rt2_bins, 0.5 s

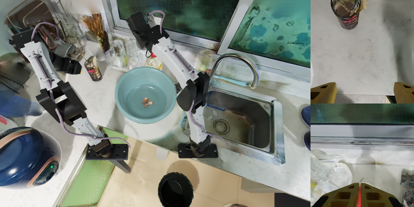R 461 -10 321, 80 -23 -55, -29 -96 -2, 0. L 320 374 261, 37 -19 -91, -26 -96 10, 61. Camera -190 -3 849, 49 -1 -87, -1 -100 1

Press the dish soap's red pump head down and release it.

0 128 128 95 128 130 128 255 128 128 128 128 128 128 90
